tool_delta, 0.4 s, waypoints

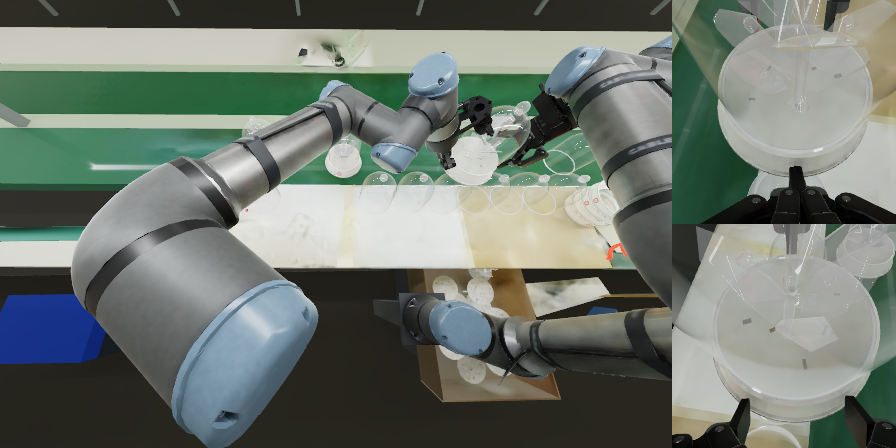R 478 513 398, -51 86 -8, -16 0 99, 76. L 322 504 374, 51 85 8, 16 -1 -99, 0. Camera 755, 1 94 33, 100 -1 0

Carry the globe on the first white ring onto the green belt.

R505536511503501496499 L496470501502501498499
